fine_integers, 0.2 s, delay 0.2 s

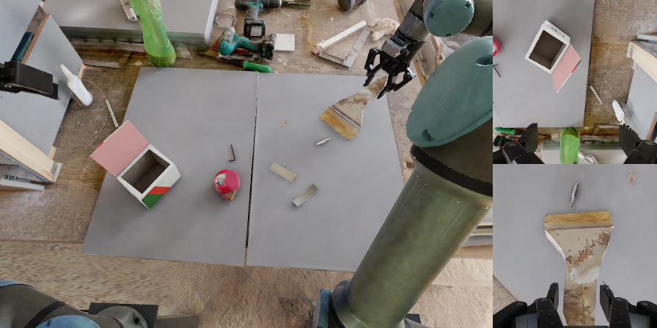R 663 -345 122, -16 21 -96, 76 65 1, 49. L 374 363 422, 46 2 -89, 2 100 3, 88. Camera 75 1 765, 46 3 -89, 3 -100 -2
66254,-34485,12241,-12146,-26342,-1796,4908,37449,36328,42205,287,26590,286,8759

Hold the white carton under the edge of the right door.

66209,-34600,11061,-12499,-26180,-1851,862,38583,34855,39822,-1829,27610,320,8760
